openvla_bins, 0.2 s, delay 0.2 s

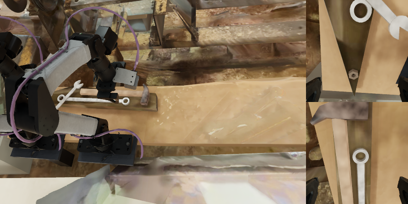R -120 -44 938, 28 48 83, -18 88 -45, 89. L -452 -45 1012, 22 48 85, 2 87 -50, 89. Camera 886, -23 -45 -87

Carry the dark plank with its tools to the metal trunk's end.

129 129 128 127 129 127 255 128 128 128 128 128 128 255
